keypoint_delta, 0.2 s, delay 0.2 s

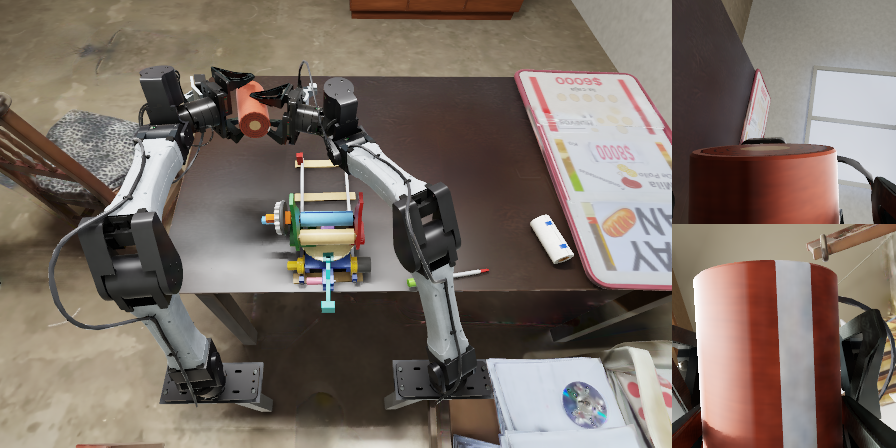R -157 519 589, -98 -6 19, -9 98 -17, 61. L -181 520 623, 72 20 66, 11 -98 17, 96. Camera 843, 1 86 51, 100 -2 0

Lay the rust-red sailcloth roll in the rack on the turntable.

R501500499496540495503461508 L500498501500501498501493503
